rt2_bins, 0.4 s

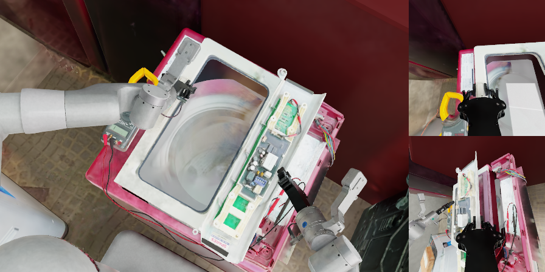R 473 -182 110, 57 58 -58, 0 -71 -71, 14. L 586 168 51, 64 9 -76, 1 -99 -12, 24. Camera 180 -137 1134, 26 16 -95, 49 -87 -1

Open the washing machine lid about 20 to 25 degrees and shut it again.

0 128 128 128 128 128 128 255 128 124 146 143 127 128 255
